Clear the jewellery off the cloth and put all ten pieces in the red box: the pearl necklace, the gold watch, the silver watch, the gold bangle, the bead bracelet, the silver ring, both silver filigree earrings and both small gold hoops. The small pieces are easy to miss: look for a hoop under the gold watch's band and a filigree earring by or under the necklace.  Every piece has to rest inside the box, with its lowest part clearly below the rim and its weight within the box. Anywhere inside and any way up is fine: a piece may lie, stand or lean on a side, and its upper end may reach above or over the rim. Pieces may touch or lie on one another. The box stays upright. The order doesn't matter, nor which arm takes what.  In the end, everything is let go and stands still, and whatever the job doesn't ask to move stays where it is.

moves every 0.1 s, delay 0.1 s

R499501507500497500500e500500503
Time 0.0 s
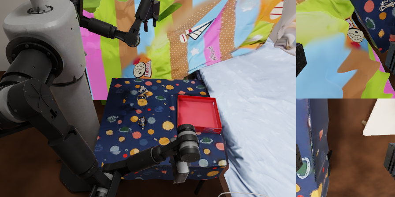C545 R525696334497600500509500400080e460675320 L501631540500600502439502421080e475627498

R496503527501489501500e500501511
R492504551502479502500e501500521
R486504573503470502500e501500530
R479502588504463501500e501499536
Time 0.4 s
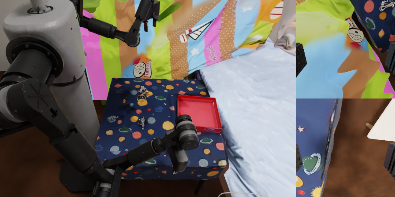C545 R522698348495600500531501405080e461675325 L501630540500600502439502421080e475627498

R471498596504458500500e500497539
R463495597503456500500e501495541
R458492593502455499500e500493541
R455489585502456497500e500492539
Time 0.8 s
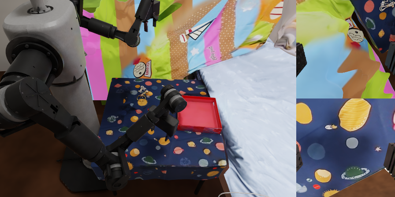C545 R510697387495600500582504443080e462673340 L501630540500600502439502421080e475627498

R455489573502461497500e499492535
R460490557501467497500e499492529
R468492541500475497500e499493522
R480495525500486498500e499496514
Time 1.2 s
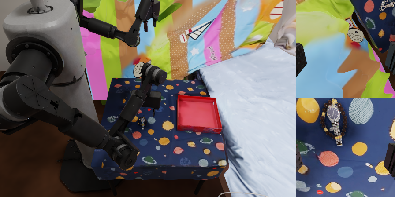C545 R493693415499600499600501494080e462670353 L501630540500600502439502421080e475627498

R491498510500495499500e499499506
R497499503
R499500502
R498500502
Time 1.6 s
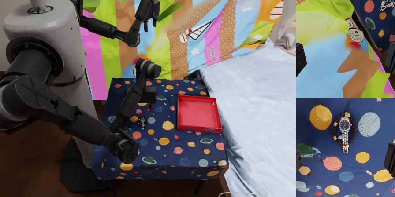C545 R490692419501600499600499503080e462669354 L501630540500600502439502421080e475627498

R498500501
R499500502
R500512502e501502493
R501540502501501500500e504504475
R500562497500503500500e506505461
R499553491498503501500e505503468
R499525491e502501485
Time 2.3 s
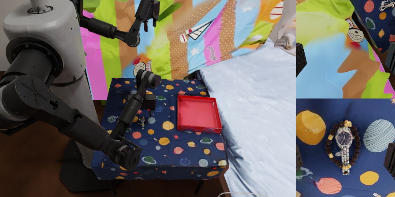C545 R490709420501600501600499500080e463670346 L501630540500600502439502421080e475627498

R500505497
hold
hold
hold
R500501500500501500490
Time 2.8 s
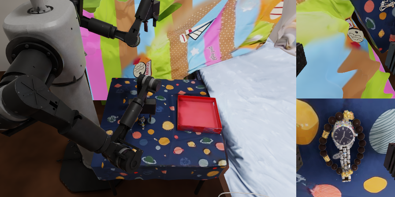C545 R490713419500600499600499500080e464670343 L501630540500600502439502421080e475627498

R500502500500500500490
R499502500
R499503500
R500503500
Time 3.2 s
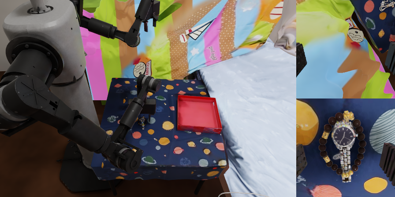C545 R490713419501600499600499499072e464670343 L501630540500600502439502421080e475627498

R500503500
hold
R500501500
R500502499
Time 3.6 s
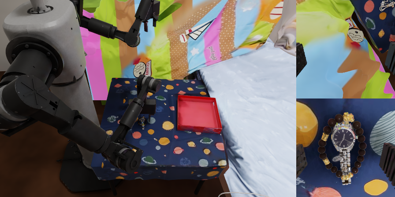C545 R490714419501600500600499499072e464671343 L501630540500600502439502421080e475627498

R499503500
R500503500
R500502500
R500502500
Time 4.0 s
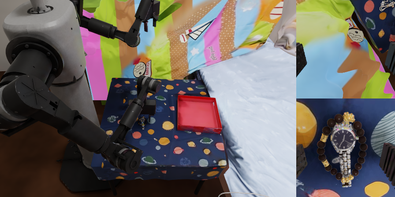C545 R490715419501600500600499499072e463671343 L501630540500600502439502421080e475627498

R500503500
R500503500
R500503499
R500502499
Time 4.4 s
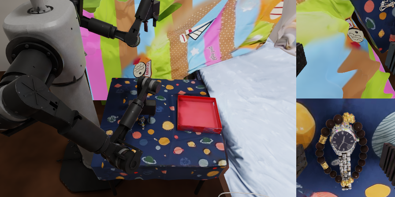C545 R490716419501600500600499499072e463671343 L501630540500600502439502421080e475627498

R500502500
R500503500
R499503500
R499503500
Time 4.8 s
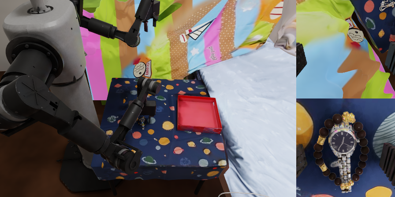C545 R490717419501600500600499499072e463671343 L501630540500600502439502421080e475627498

R500503500
R500502500
R500502500
R500503500
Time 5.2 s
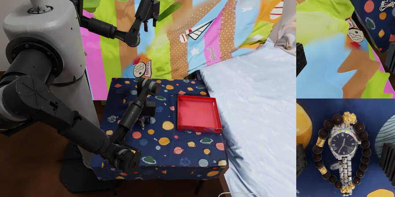C545 R490718419501600500600499499072e462671342 L501630540500600502439502421080e475627498

R500503499
R500503499
R500500500
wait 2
R500499500
R500498500
hold
R500498500
R500497499
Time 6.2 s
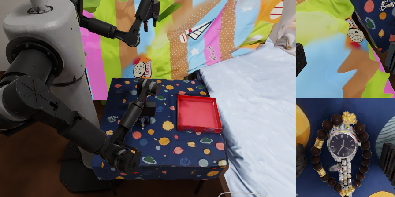C545 R490718419501600500600499499071e462672342 L501630540500600502439502421080e475627498

R500498500500500500460
R500499500500500500460
R500499500500500500460
R500500500500500500460
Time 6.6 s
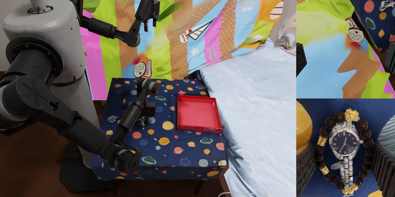C545 R490718419501600499600499500050e462672342 L501630540500600502439502421080e475627498

R500500500500500500460
R500500500500500500460
R500493500
R500486500
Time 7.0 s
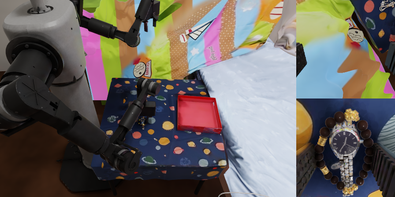C545 R489717419500600499600500500050e463671342 L501630540500600502439502421080e475627498

R511473502503499495490
R522462502506497491490
R535463501504498494490
R545468501
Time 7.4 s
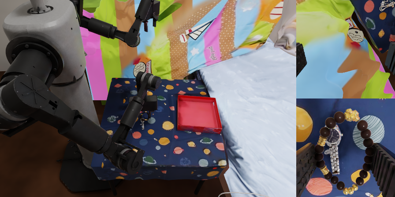C545 R495705419507600504600493502050e467668342 L501630540500600502439502421080e475627498

R549468502
R549468503
R545470502
R542471502
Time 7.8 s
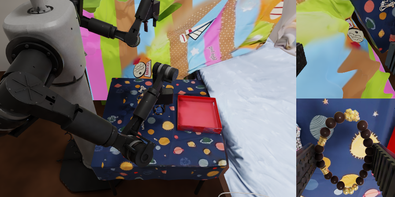C545 R515693419508600504600492502050e478658345 L501630540500600502439502421080e475627498

R524484501
R506494501
hold
hold
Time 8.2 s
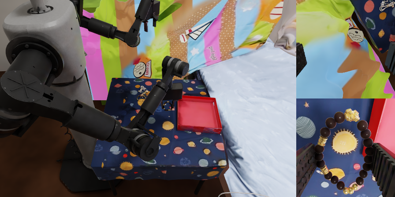C545 R524686420509600505600491501050e483651348 L501630540500600502439502421080e475627498

hold
R504501501e501498502
R513505503e503495504
R525508506500501501490e505491508
R534511508501502501490e507488511
R540514508e508485512
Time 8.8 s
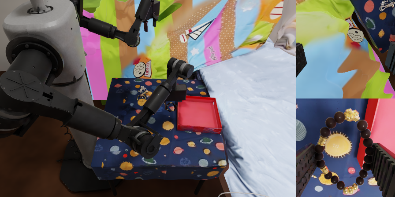C545 R531690421507600505600493501050e485649350 L501630540500600502439502421080e475627498

R543518505e509483513
R542520503e508482514
R538521500e508482514
R533521498e507482513
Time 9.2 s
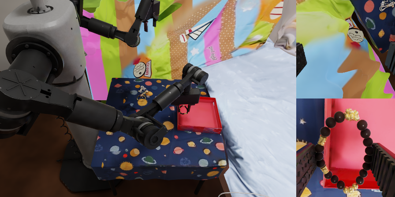C545 R549699423508600505600492500050e488642356 L501630540500600502439502421080e475627498

R526520496e506484512
R519517496499500500490e505486510
R513514496e504488508
R507508498e502493505
